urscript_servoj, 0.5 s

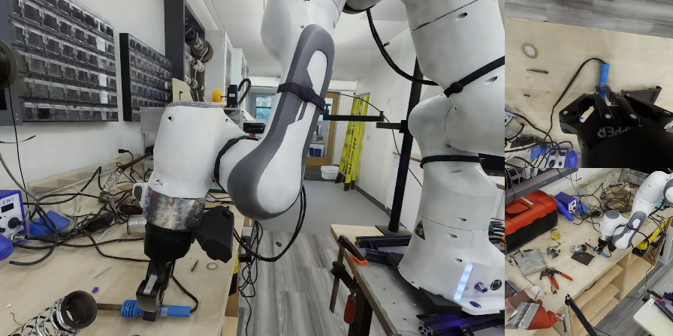R joints 7 27 4 -132 -20 171 25, 552 131 18, 20 2 -98, -8 100 0, 23. Camera 385 467 337, 4 -98 -20, -100 -5 5
servoj([0.1252, 0.4737, 0.0720, -2.3027, -0.3464, 2.9876, 0.4388])
rq_move(190)

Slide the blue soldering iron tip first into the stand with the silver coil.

servoj([0.0221, 0.2176, 0.2514, -2.3313, -0.1639, 2.6274, 0.3203])
rq_move(255)
